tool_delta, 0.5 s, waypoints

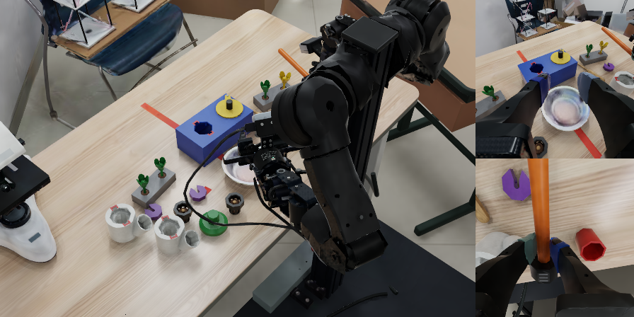R 221 1041 1158, -4 100 9, 82 -2 58, 14. L 32 910 896, -25 19 95, 97 1 25, 31. Camera 1126, 0 74 67, 100 0 0

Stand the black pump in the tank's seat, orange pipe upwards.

R485479460502532478486 L499510505500501498498
